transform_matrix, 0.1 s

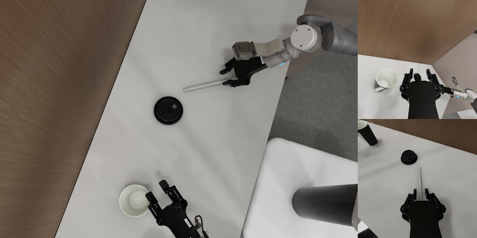R 488 -232 44, 65 38 -66, 51 -86 0, 28. L 567 145 216, 80 -60 -8, -43 -66 62, 47. Camera 517 133 1058, 6 -19 -98, -95 -30 0
right matrix: 0.571 0.507 0.646 0.488 0.334 -0.862 0.381 -0.232 0.750 -0.002 -0.661 0.044; gripper: 0.028
left matrix: 0.425 -0.433 0.795 0.567 0.457 -0.656 -0.601 0.145 0.782 0.619 -0.080 0.216; gripper: 0.047

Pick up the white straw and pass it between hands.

right matrix: 0.570 0.507 0.646 0.487 0.334 -0.862 0.382 -0.232 0.750 -0.002 -0.661 0.043; gripper: 0.027
left matrix: 0.424 -0.432 0.796 0.567 0.474 -0.643 -0.601 0.140 0.772 0.632 -0.068 0.222
